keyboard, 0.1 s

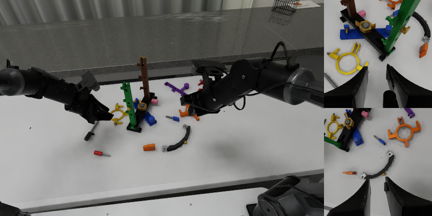R 75 426 424, -37 86 35, 92 29 26, 18. L -195 490 488, 62 73 29, 48 -7 -87, 29. Camera 582, -3 70 72, 100 4 0

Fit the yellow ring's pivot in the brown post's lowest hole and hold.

R> d10 r10 w2 i2 l1 x1 L> d3 f1 w12 i1 e3
